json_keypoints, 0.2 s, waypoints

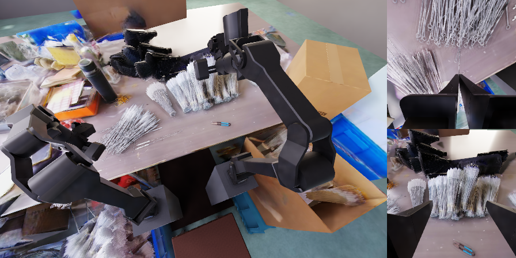R 350 -198 295, 79 -3 -62, -2 -100 2, 86. L 261 361 88, -2 -1 -100, -58 -82 2, 0. Camera -72 29 621, 49 -17 -85, -33 -95 -1
{"right": {"points": [255.9, -194.8, 368.4, 351.7, -145.3, 293.6, 349.2, -251.3, 295.5]}, "left": {"points": [262.7, 361.8, 208.2, 255.0, 352.4, 88.4, 266.5, 368.7, 88.1]}}

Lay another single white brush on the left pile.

{"right": {"points": [255.9, -194.7, 368.3, 351.7, -145.3, 293.5, 349.2, -251.3, 295.6]}, "left": {"points": [264.9, 430.1, 206.9, 260.2, 418.8, 87.1, 266.4, 437.8, 86.8]}}
